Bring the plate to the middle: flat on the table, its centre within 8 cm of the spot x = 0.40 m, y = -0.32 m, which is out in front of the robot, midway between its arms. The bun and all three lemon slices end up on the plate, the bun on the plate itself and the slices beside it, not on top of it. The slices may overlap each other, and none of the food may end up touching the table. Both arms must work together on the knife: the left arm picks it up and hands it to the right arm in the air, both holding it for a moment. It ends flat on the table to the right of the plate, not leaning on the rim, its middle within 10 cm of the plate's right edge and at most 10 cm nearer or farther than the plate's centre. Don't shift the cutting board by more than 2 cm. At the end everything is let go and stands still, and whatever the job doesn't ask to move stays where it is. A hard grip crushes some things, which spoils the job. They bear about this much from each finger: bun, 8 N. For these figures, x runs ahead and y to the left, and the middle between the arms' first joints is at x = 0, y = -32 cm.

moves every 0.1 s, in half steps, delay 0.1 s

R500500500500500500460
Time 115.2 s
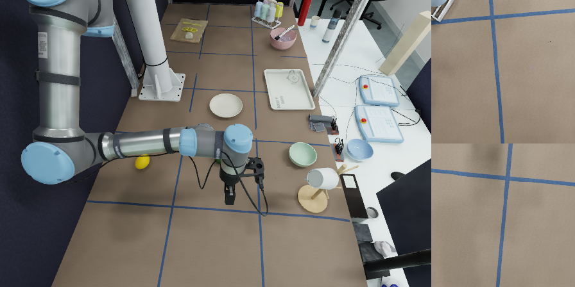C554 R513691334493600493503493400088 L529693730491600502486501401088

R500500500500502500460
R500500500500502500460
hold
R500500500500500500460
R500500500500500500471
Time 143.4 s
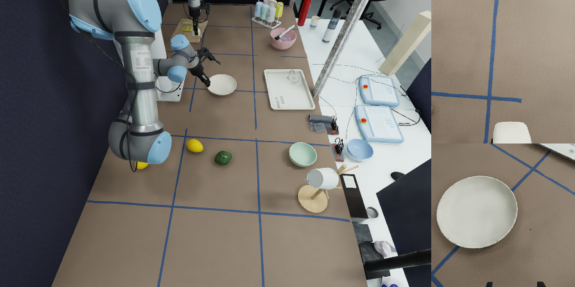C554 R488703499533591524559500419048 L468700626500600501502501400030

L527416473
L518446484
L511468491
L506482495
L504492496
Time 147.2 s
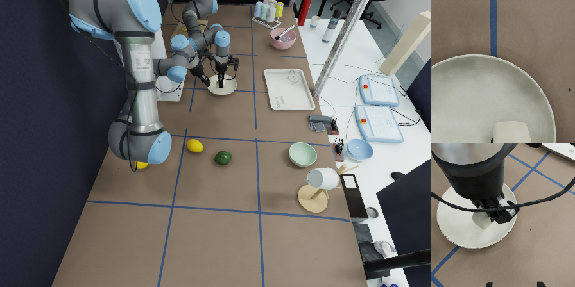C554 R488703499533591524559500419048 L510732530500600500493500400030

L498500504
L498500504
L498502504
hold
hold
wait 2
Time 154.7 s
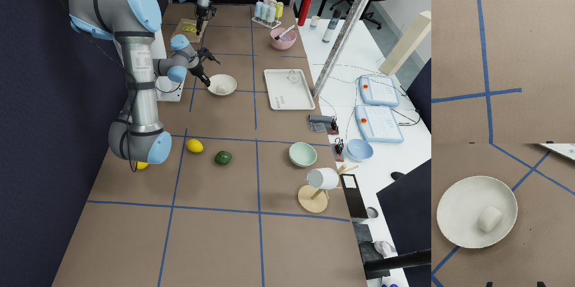C554 R488703499533591524559500419048 L467711639479597485488482402074

L403620656515502510500
L388618696517504512500
L381602729519504512500
L405576690515504510500
L400562719517506510500
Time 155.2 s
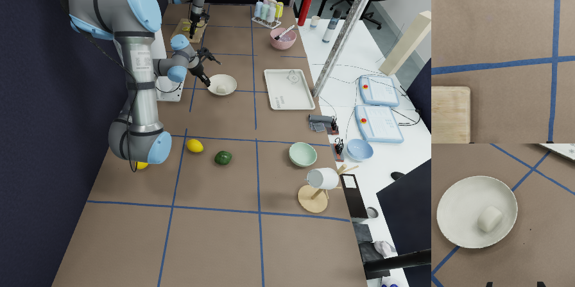C554 R488703499533591524559500419048 L451730667472596494488490401074

L406540736517506510500
L427526689513504509500
L434510701513506509500
L445496691513506507500
L456488680511506505500
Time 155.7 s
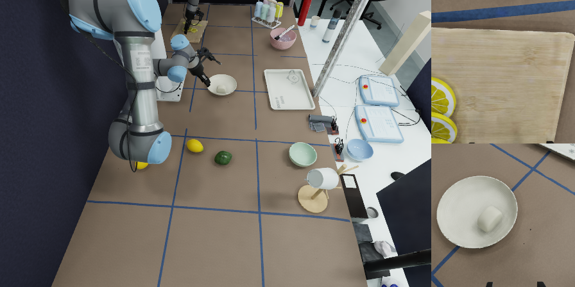C554 R488703499533591524559500419048 L439735697468595501485496401074

L466486647509504505500
L479488601506502503500
L489492562
L496496533
L498498518
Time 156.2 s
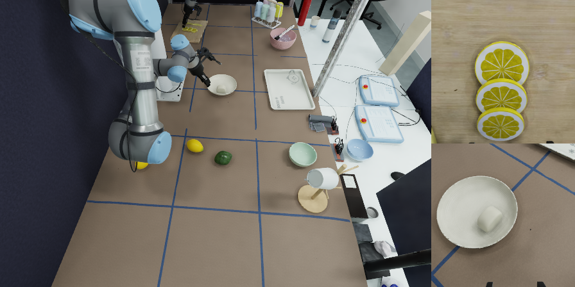C554 R488703499533591524559500419048 L435733713466594505484499401074

L499500510
L499500506
L498500504
hold
hold
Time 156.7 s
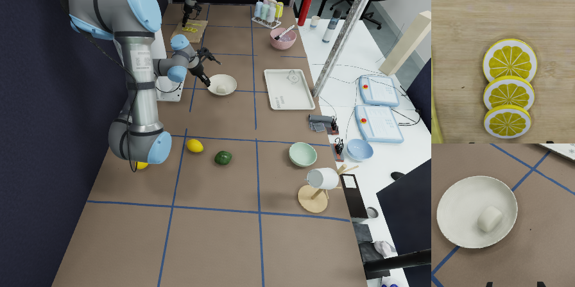C554 R488703499533591524559500419048 L434733715466594505484500401074

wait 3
L504512500500502500500
L506524499500504500500
L510536501500508500500
L508532499500506500500
L506534499
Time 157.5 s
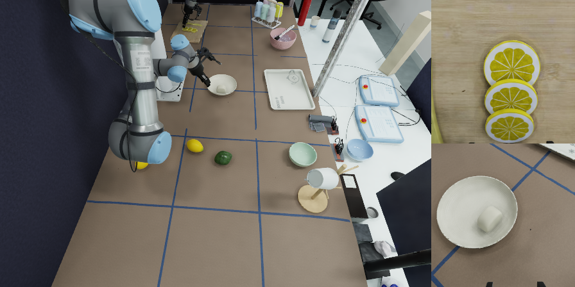C554 R488703499533591524559500419048 L435735716466594506482500402074

L504536498
L502530498
L502526498
L502522498
L502516498500500500471
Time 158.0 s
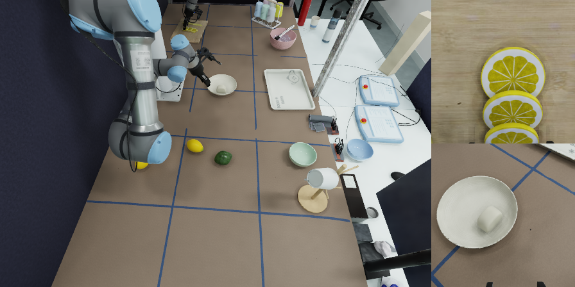C554 R488703499533591524559500419048 L436739716466594507481500402074

L502512498500500500471
L500506496500500500471
L500504496
L500502496498500500482
L500502498498500500489
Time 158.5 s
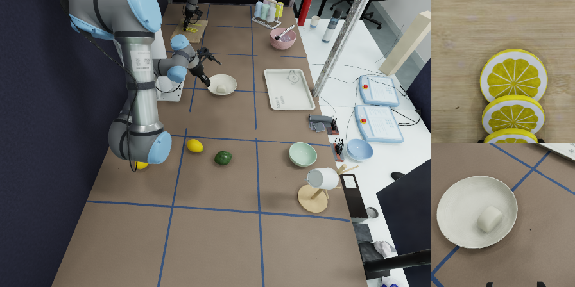C554 R488703499533591524559500419048 L436741716466594507481500402057

L500490498498500500489
L500478498500500500489
L500466496
L502458496
L505454493
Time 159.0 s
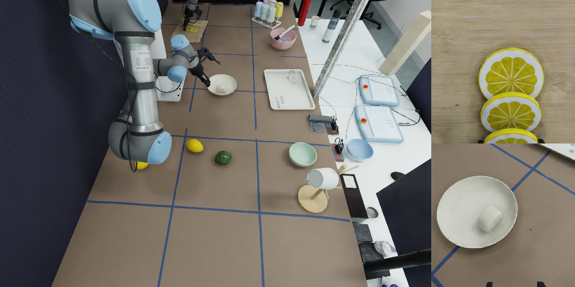C554 R488703499533591524559500419048 L436739715466594506481500402057

L507452489
L507454489
L505466491
L503476494
L502486498
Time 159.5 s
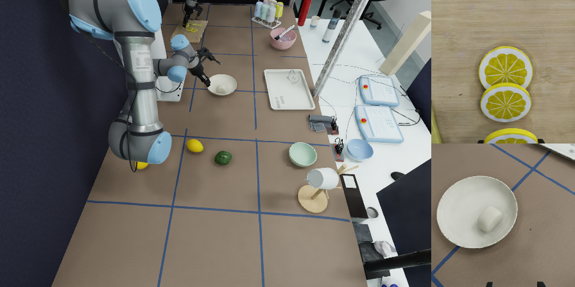C554 R488703499533591524559500419048 L436732714466594507481500402057

L502492498
L500496500
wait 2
L501502492
L506508465498498500490
L515516424496496500490
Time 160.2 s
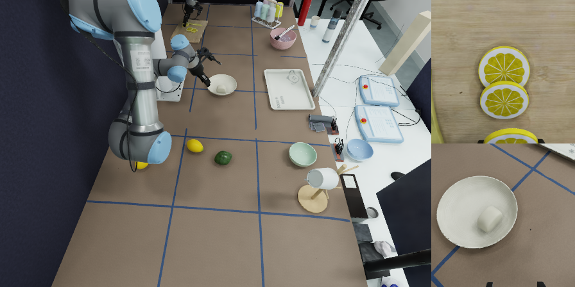C554 R488703499533591524559500419048 L436731714466594507481500402057

L530524374492492501490
L548522323488490501490
L570512281486488502490
L594492248484486500490
L581486295486488500490
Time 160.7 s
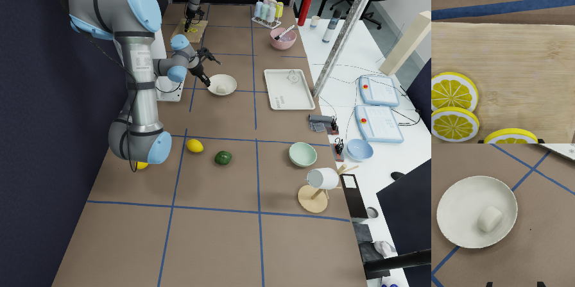C554 R488703499533591524559500419048 L441734694465594502485496401057

L598462283484488500490
L613434276482488498490
L594440322486490500490
L609414310484490498490
L617388311482490498490
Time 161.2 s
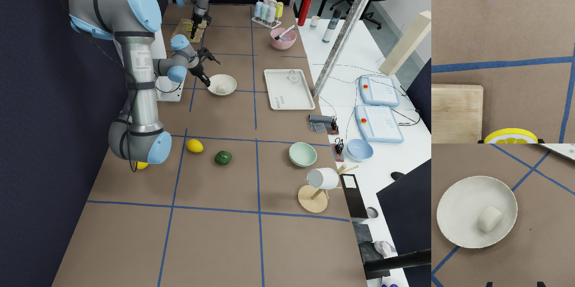C554 R488703499533591524559500419048 L457727659466594491492488401057

L625362307479490496490
L600384350484492498490
L595376362483492496490
L583378382485494496490
L573384397485494496490
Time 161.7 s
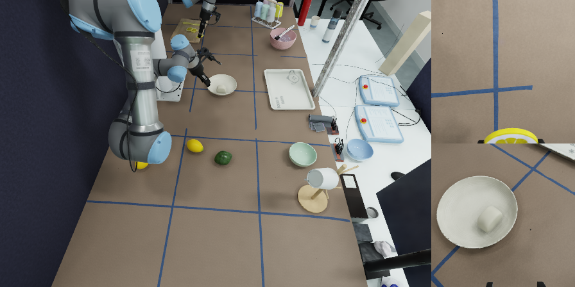C554 R488703499533591524559500419048 L473710635468593482496479402057

L557404419490496497490
L538432445492498497490
L522460467
L512478483
L507490491
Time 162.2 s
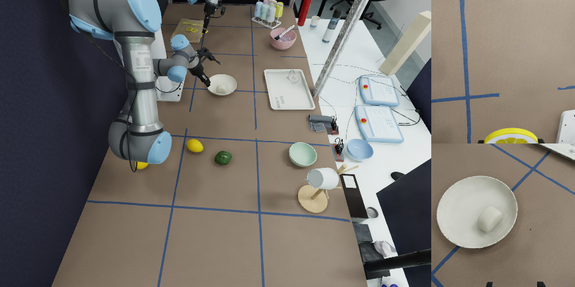C554 R488703499533591524559500419048 L480698626470592477497475403057

L504496496
L502498496
hold
hold
L506506495500498502490
L520526484502498502490
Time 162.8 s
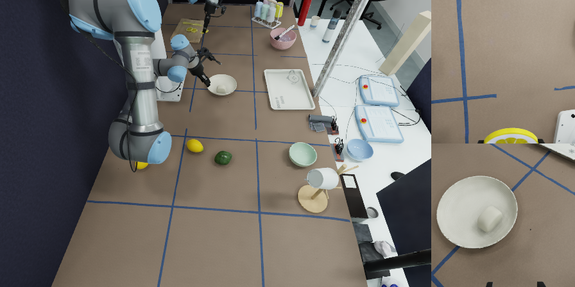C554 R488703499533591524559500419048 L481698625470592476497474403057

L540554463506496503490
L565586438510494503490
L590614407513492505490
L608634373517490504490
L621644339519488506490
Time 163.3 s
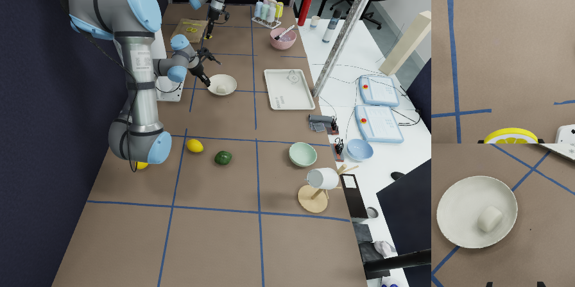C554 R488703499533591524559500419048 L489708616469593479500478402057

L627642306521486506490
L597608342517490504490
L592596322517488504490
L588584305519490504490
L585574279519488506490
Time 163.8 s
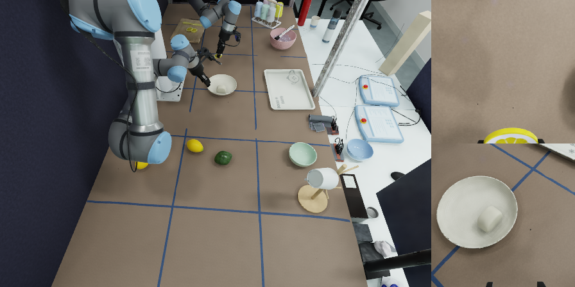C554 R488703499533591524559500419048 L506726590468594485506487401057

L580560265521488506490
L568540267521488506490
L552524287519490504490
L536510321514492502490
L523504367510494503490
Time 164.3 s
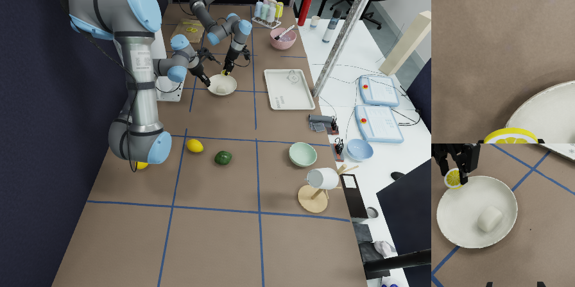C554 R488703499533591524559500419048 L518733557467594493512497401057

L512500414508496501490
L504502451
L499502476
L499504488
L498504496
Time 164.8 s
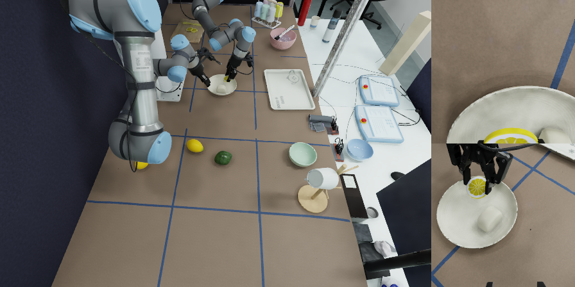C554 R488703499533591524559500419048 L519733546466594495514500401057

L498504498
L496504500
L496502500
L498502502
hold
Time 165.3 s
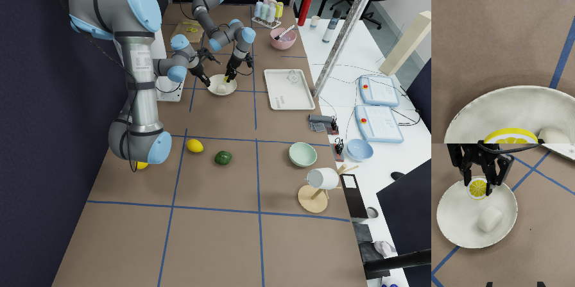C554 R488703499533591524559500419048 L519733546466594496514500401057

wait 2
L502508502
L504516504
L504528502
L504538502
L502542502
L502544500
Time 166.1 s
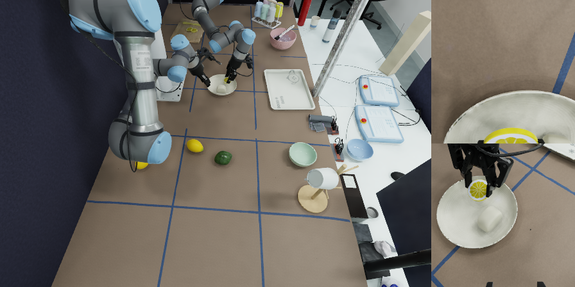C554 R488703499533591524559500419048 L519737546466594496514500401057

L500534500
L500528498
L500522498
L500514496
L502508496
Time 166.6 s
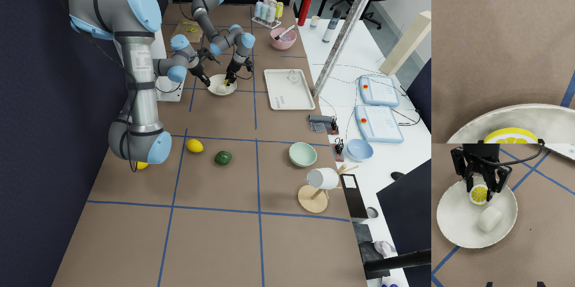C554 R488703499533591524559500419048 L519742547466594496514501401057

L502502496498500500514
L502498496498500500510
L500496496498500500510
L500494498500500500510
L502482498500500500507
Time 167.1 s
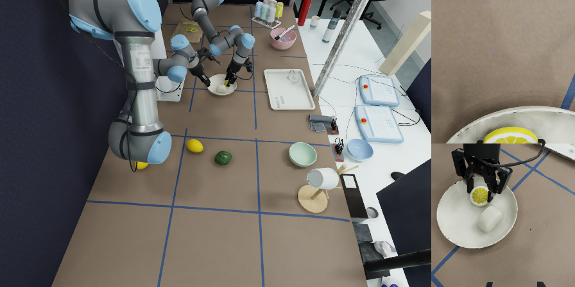C554 R488703499533591524559500419048 L519742546466594495514500401064

L502470500
L502460500
L504454500
L504458502
L504458502500500500508
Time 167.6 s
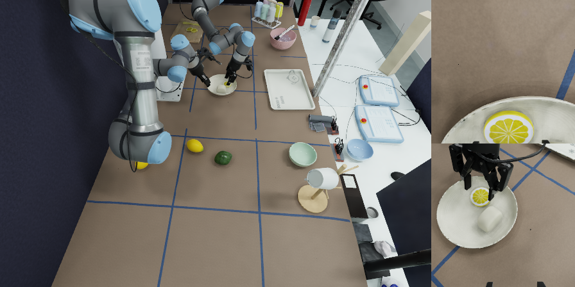C554 R488703499533591524559500419048 L519738546466594495514500401066

L504460502500500500508
L504470502500500500508
L504478502500500500508
L504486500
L504492500
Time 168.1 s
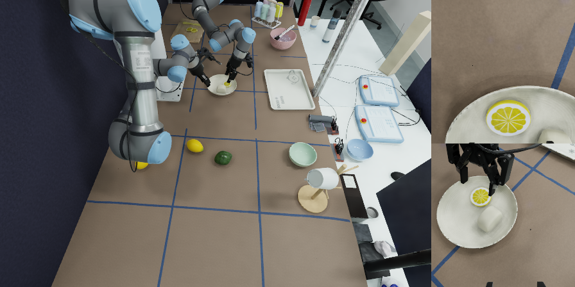C554 R488703499533591524559500419048 L519734546466594496514500401074

L504494500
L504496500
L504496500
L504496500
hold
hold
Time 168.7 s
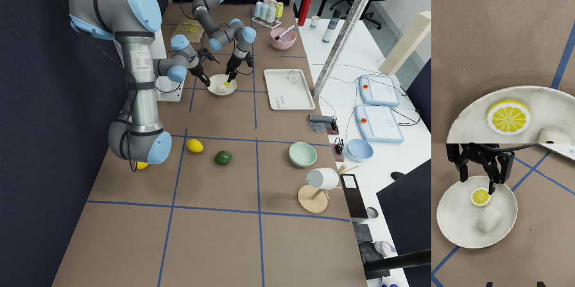C554 R488703499533591524559500419048 L519733546466594496514500401074

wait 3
L497504506
L495506529498502498500
L489512562496502498500
L482516605492504497500
L472514646489506495500
